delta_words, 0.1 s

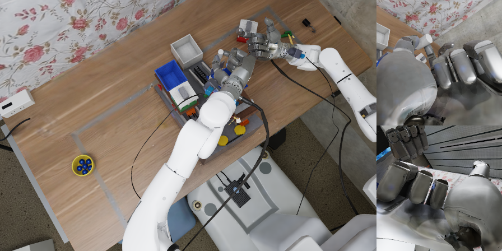R 204 819 505, -32 -92 -22, 92 -36 18, 67, tips -71 -123 238, -67 -203 238, -29 -143 139, -8 -143 134, 11 -149 126. L 101 850 433, -48 25 84, 86 -5 51, 13, tips -60 156 217, -60 179 220, -33 153 124, -12 156 120, 8 161 112. Camera 1205, 0 97 24, 100 0 0

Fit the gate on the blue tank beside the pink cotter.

R right 0 tipaway 0 open 2t500500500i500500500 L right 3 away 1 tipaway 0 close 13t500500500m500500500
